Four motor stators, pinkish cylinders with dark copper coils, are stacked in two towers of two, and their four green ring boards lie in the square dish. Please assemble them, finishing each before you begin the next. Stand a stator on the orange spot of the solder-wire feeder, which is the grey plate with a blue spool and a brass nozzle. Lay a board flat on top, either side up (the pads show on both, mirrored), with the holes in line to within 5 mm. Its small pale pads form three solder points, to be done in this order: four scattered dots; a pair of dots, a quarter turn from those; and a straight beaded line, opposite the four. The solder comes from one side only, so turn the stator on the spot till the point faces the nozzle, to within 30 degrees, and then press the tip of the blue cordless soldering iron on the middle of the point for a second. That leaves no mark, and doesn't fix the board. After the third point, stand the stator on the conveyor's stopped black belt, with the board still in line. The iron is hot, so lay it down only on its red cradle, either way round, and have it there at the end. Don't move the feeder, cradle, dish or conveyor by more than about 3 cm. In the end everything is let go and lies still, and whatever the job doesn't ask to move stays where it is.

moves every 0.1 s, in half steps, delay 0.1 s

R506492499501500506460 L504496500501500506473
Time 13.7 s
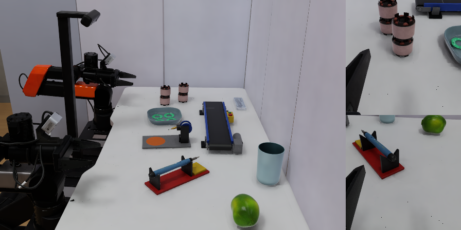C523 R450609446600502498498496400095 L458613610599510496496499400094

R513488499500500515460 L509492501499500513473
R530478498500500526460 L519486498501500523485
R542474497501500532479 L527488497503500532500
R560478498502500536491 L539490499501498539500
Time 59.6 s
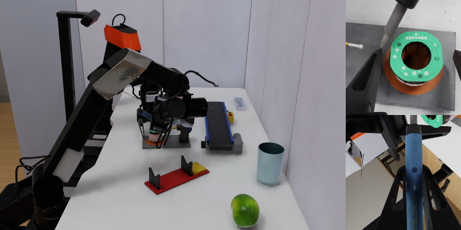C523 R481615512464551578485579441015 L483635520513558419401500485065

L503502501500500500493
hold
hold
hold
L503502501500500500478
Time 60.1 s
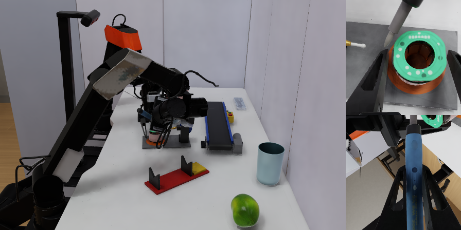C523 R481615512464551578485579441015 L483635520512558419401500485058

L502500499500500500478
L500500500500500500487
L500500500500500500493
L500500500500500500493
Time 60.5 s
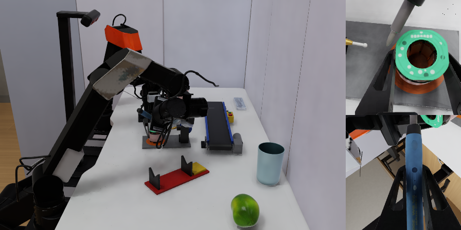C523 R481615512464551578485579441015 L483635520513558419401500485043

L500500500500500500493
R493488483 L500496500
R484476468497500499490 L500492500
R475476447 L500488500
R470486441 L500484500
R480498458 L500484500
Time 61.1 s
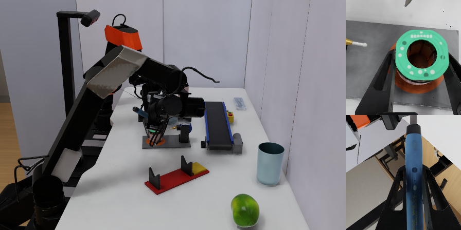C523 R478611505464552578487580441015 L483635520512559420401499485043

R491502484 L501478497
R497502497 L503472497
L505468496497492497490
L507468495496484495490
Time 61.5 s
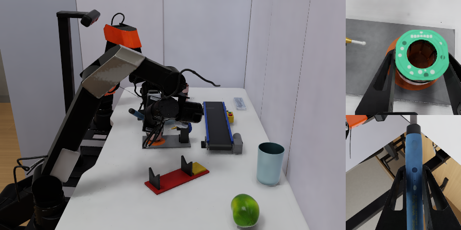C523 R476611502465552578485579441015 L483634521512560421401498484043

L502474495496472495504
L498482494497466497500
L495484493497464497490
L495486493497462497490
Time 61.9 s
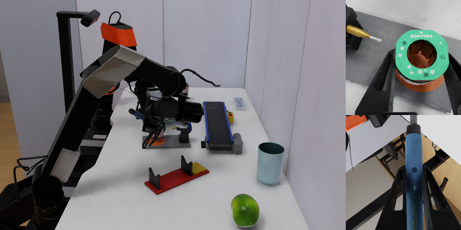C523 R476611502464552578485579440015 L485633521533561427409499459043

L494484492496464495504
L494484492496464495500
L494486492495462498490
L494488492495464498490
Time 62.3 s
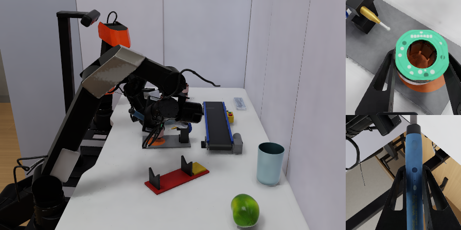C523 R476611501464552578485579440015 L486632522553560440425500434043

L493490490497464497504
L496492491499462498500
L495492487497464499490
L495492489497464499490
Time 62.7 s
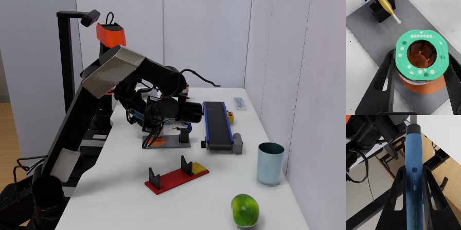C523 R476611501464552578485579440015 L486631522568559457446501416043

L496494491497462499504
L498494490499462498500
L497496488499462498490
L498496490499462498490
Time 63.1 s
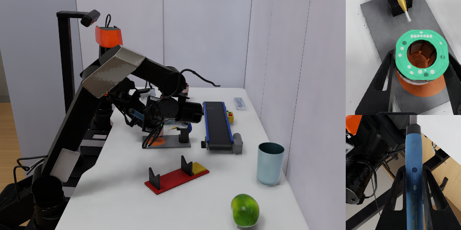C523 R476611501464552578485579440015 L486631523577559476470501405043

R505500513499500507490 L498500490499474498504
R511500521498500510490 L498502490502486499500
R515502526498500510490 L498502494500490500490
R514502522499500509490 L500496496499492498490
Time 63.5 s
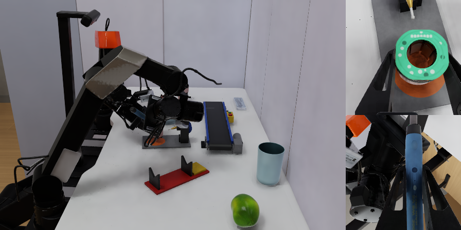C523 R477611504462552577482577439015 L486632522580559489486501401043

R510500513 L500494496498494496504
R507502512 L500498496
R508504514 L498502496497498499490
R507504517 L499502498
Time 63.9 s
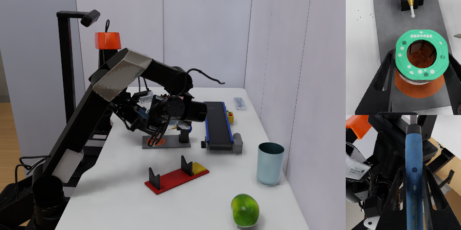C523 R478612506460551576480576439015 L486633522580559492489502401043

R507504517 L499504498497500499504
R507504512
R505502507 L501498497497500499490
R503500503 L501496497
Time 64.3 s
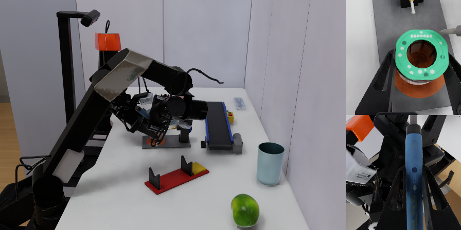C523 R479613508460551576480576439015 L486634522580559492489501401043

R503498503 L501494497497500499504
L502496499
L502494499499500498490
L500494500
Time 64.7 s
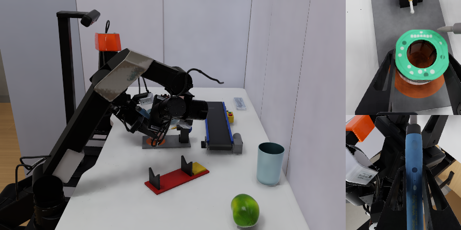C523 R479613508460551577480577439015 L486634521580559492489501401043

L500496500499498498504
L500496500
L499496498499500498490
hold
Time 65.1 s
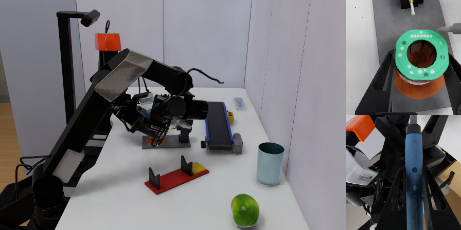C523 R479613509460551577480577439015 L486633522581559492489501401043

L500498500498500501504
hold
L500500500500500500490
hold
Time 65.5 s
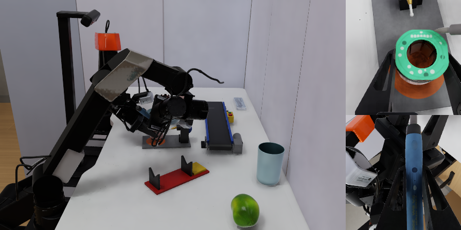C523 R479613509460550577480577439015 L486633521581558492489500401043

L500502500500500500504
R502510504 L500508500
R502518506 L500512500500500500490
R500518504 L500512500
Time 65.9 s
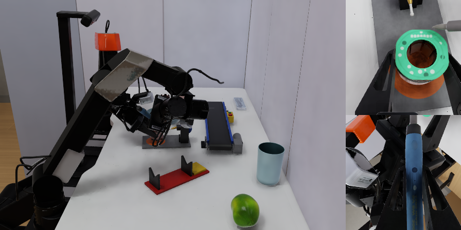C523 R480614509461551577481577439015 L486633521581558491489500401043

R499518503 L500512500503500501504
R499516503 L500510500
R499516503 L500510500500500500490
R498516501 L502508499
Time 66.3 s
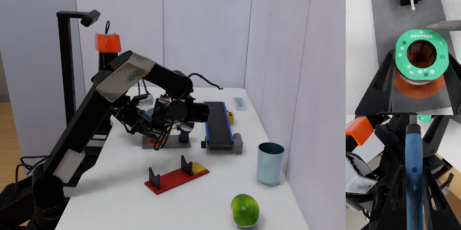C523 R480617510461551577480577439015 L486635522581558492489501401043

R497514499 L502506499500500500504
R497512499
R497512499 L499502498500500500490
R497508499
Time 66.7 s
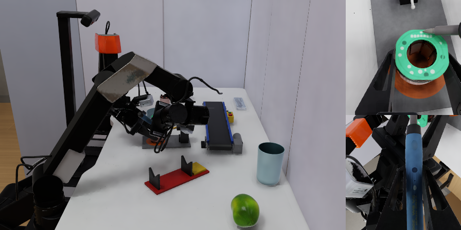C523 R480618510461550577480577440015 L486635522581558492489500401043

R497506497 L502502499500500500504
R497506497
R497506497 L500502500500500500490
R497506497
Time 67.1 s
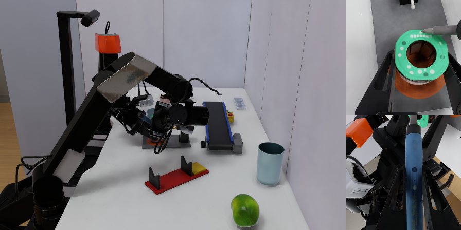C523 R480619510461550577480578440015 L486635522581558492489500401043

R499504498 L500500500500500500504
R499504498
R499504498 L500500500500500500490
R499504498
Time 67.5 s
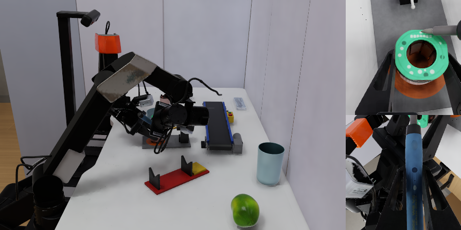C523 R480619510461550578480578440015 L486635522581558492489500401043

R499504498 L500500500500500500504
R499504498
L500500500500500500490
hold
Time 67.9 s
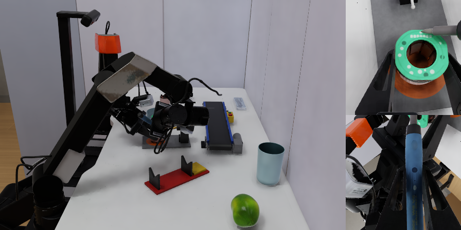C523 R480619510461550577481578440015 L486635522581558492489500401043

L500500500500500500504
hold
L500500500500500500490
R503498501499500498490
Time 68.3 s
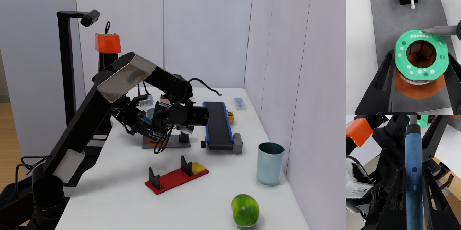C523 R480619510461550577481578440015 L486635522581558492489500401043

R507494501500500496490 L500500500500500500504
R510490502501500493490
R512486503502500490490 L499500498500500500490
R510478504504502490490
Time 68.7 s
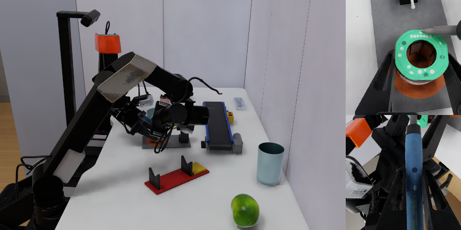C523 R480619510461551577481577439015 L486635522581558492489500401043

R508470503505502487490 L500500500500500500504
R504470494504500494490
R501470491504500500490 L500500500500500500490
R502474490505502502490
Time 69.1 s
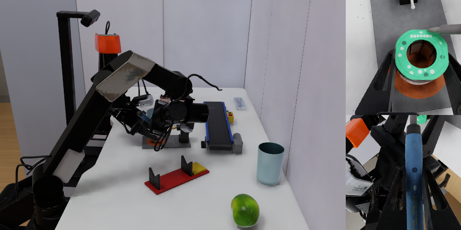C523 R480617509460553575480575437015 L486635521581558492489500401043

R503478492505502502490 L500500500500500500504
R505484502507502497490
R507490510508502494490 L500500500500500500490
R506492515508500492490
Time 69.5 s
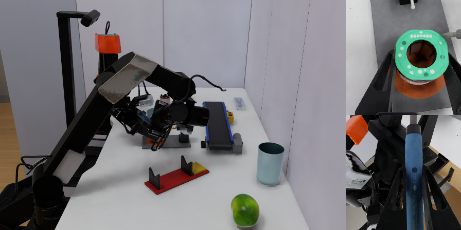C523 R480618507459552575478574437015 L486635521581558492489500401043

R503488512507500495490 L500500500500500500504
R502486510508500494490
R502484510508500494490 L500500500500500500490
R504484509507500495490
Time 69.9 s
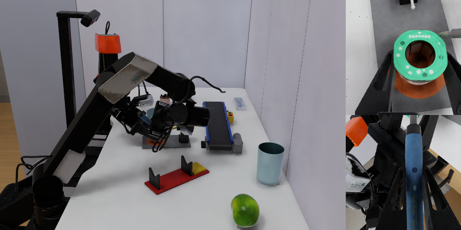C523 R480618508459552575478574437015 L486635521581558492489500401043

R504484509507500495490 L500500500500500500504
R504486509507500495490
R502486506507502495490 L500500500500500500490
R503488503505502496490
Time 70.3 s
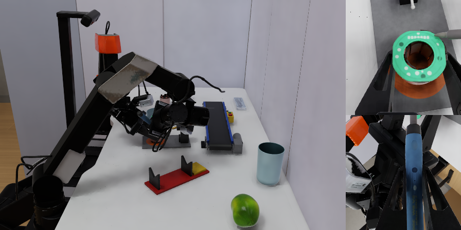C523 R480618508459551576479575438015 L486635521581558492489500401043

R502492499 L500500500500500500504
hold
L500500500500500500490
hold
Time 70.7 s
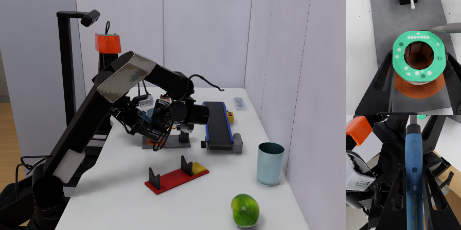C523 R480617509460551576480576439015 L486635521581558492489500401043

R499502507 L500500500500500500504
R497504512
R495506513 L500500500500500500490
R494508507
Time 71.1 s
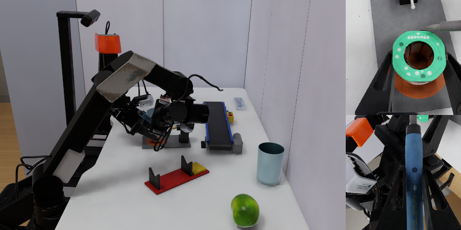C523 R480617510461551577480577439015 L486635521581558492489500401043

R497510503 L500500500500500500504
R498510501
R498510501 L500500500500500500490
R497506499
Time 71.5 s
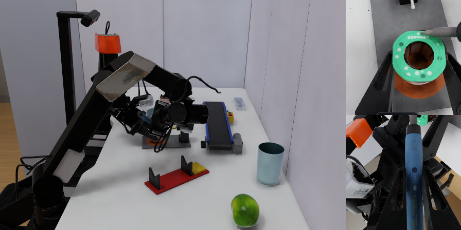C523 R480618511461551577480577439015 L486635521581558492489500401043

R497504499 L500500500500500500504
R497504499
R498504501 L500500500500500500490
R497504499
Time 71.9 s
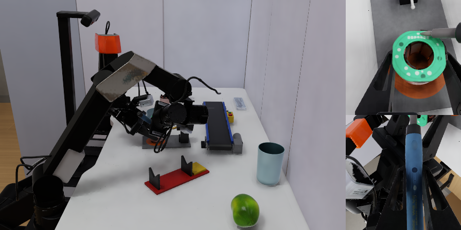C523 R480619511461551577480577439015 L486635521581558492489500401043

R497504499 L500500500500500500504
hold
L500500500500500500490
hold
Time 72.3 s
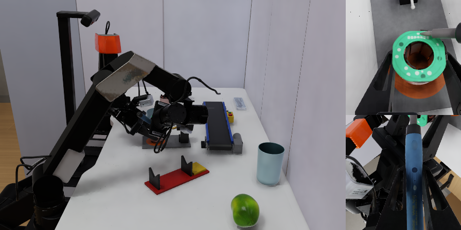C523 R480619511461551577480577439015 L486635521581558492489500401043

L500500500500500500504
hold
L500500500500500500490
R503496503499500498490
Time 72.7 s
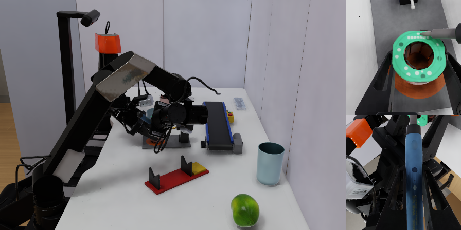C523 R480619511461550577480577440015 L486635521581558492489500401043

R508492503500500496490 L500500500500500500504
R510488504502500495490
R512486503505500491490 L500500500500500500490
R510480502504500490490
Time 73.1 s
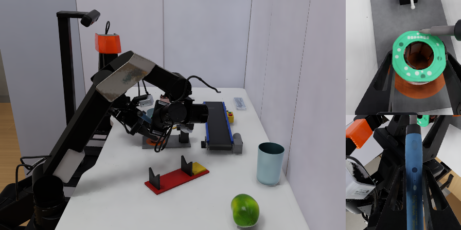C523 R480618511461551577481577439015 L486635521581558492489500401043

R506474499504500490490 L500500500500500500504
R500470489504500490490 L500496500
R495470478503500492490 L500492500500500500490
R485480454500502500490 L500486500
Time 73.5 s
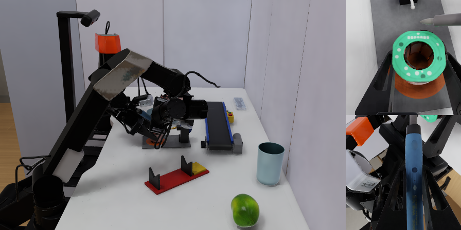C523 R480614510463551577484579440015 L486635521581558492489501401043

R477490436498502505490 L500482500500500500504
R481496445498502505490 L500482500
R479498446498502505490 L504466494498504501490
R476498438498500505490 L507454491498508501490
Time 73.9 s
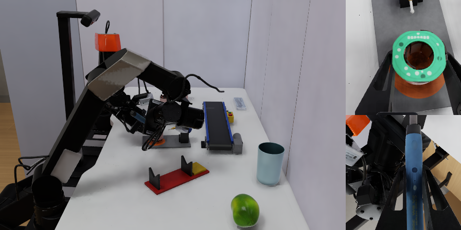C523 R476614500461551577482578440015 L486634521580559492489502401043

R478498444498502505490 L507452491497506499504
R492498471 L514442483497510497500
R499496492 L522434475497514499490
R502496499 L522442480496510500490
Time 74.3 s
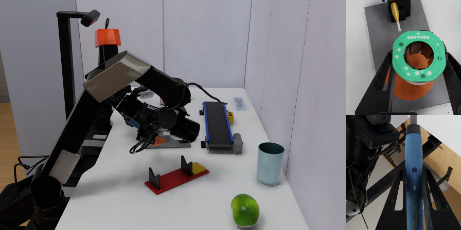C523 R472614492459550576479576439015 L487624517579559485479502402043

R502496499 L539452484495510498504
R502496499 L556460483497516499500
R502496499 L551468491497508499490
R502496499 L558474499496506500490
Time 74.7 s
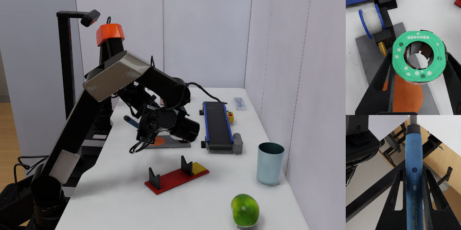C523 R472614492460550576479576439015 L495617513578559477471501404043

L568486497498514501504
L582488500497514499500
L587494506499512498490
L586500507499514498490
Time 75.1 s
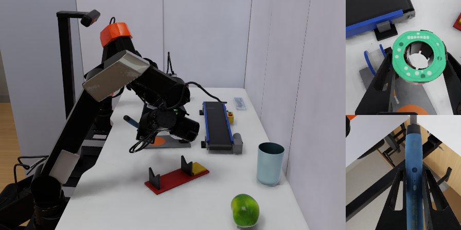C523 R472613492460550576480576439015 L508615512574559467459501409043

L584502508497514499504
L585508516497512499500
L584512519499512498500
L579516523500512500490
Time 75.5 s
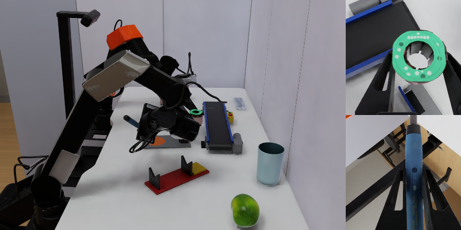C523 R472613492460550576480576439015 L520616512570559459449500414043

L553512517500506500490
L545512518500504500504
L539512514499510498500
L537512515497510499500
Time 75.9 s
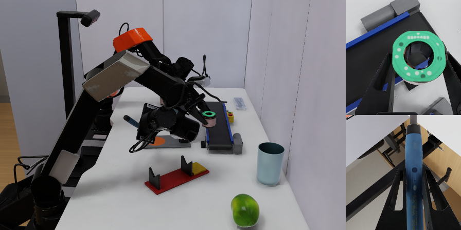C523 R472613492460550576480576439015 L530619515566559454443500418043

L536512519500504500490
L529510516500504500490
L517504508499502498504
L514502507499502498500
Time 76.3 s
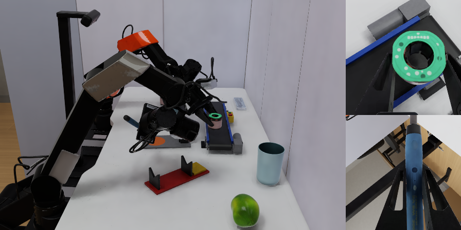C523 R472613492460550576480576439015 L535622518564559451440500420043

L512504503499502498490
L513506505500502500490
L516506506500504500504
L516504506
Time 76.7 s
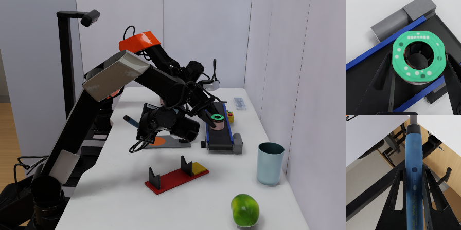C523 R472613492460550576480576439015 L537623518563559450438500422043

L512502508499502498490
L506500504
L503496501497500499504
L502496499
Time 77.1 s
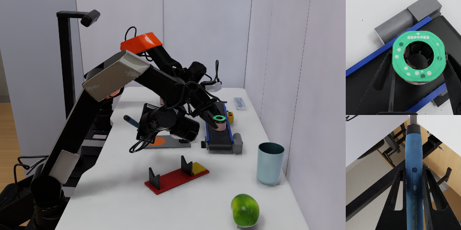C523 R472613492460550576480576439015 L538624519563559450437500422043

L500496500499500498490
L500494500
L500496500498500501504
L500494500
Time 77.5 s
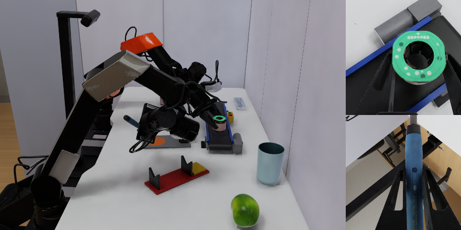C523 R472613492460550576480576439015 L538624519563559449437500422043

L501494502500500500490
L501494502
L502496499499500498504
hold
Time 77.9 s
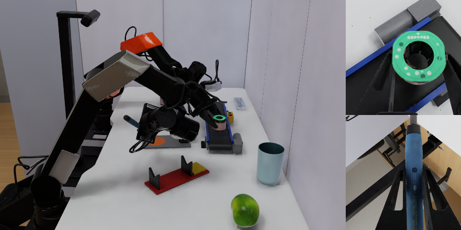C523 R472613492460550576480576439015 L538624519563559449437500422043

L500500500500500500490
hold
L500502500500500500504
hold
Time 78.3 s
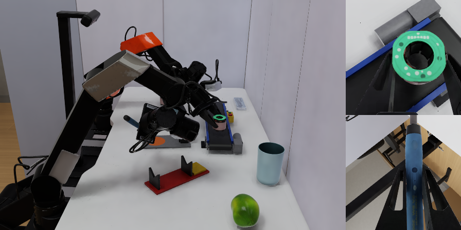C523 R472613492460550576480576439015 L539624519563558449437500422043

L500500500500500500490
hold
L503512501500500500504
L503518501
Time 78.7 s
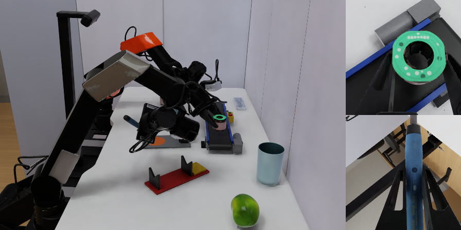C523 R472613492460550576480576439015 L539624519563558449437500422043

L504522500501500502490
L502520499
L502518499501500502504
L502516499
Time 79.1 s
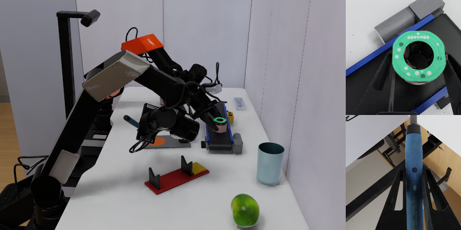C523 R472613492460550576480576439015 L539626519563558449438500422043

L500516500500500500490
L500518500
L499516498500500500504
L499512498
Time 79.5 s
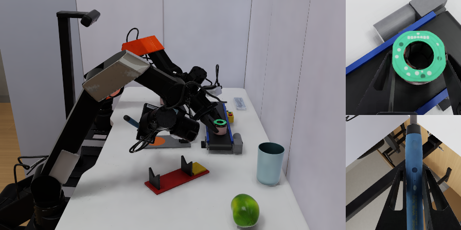C523 R472613492460550576480576439015 L539628519564558449438500422043

L499508498501500502490
L497506499
L497506499501502502504
L497506499
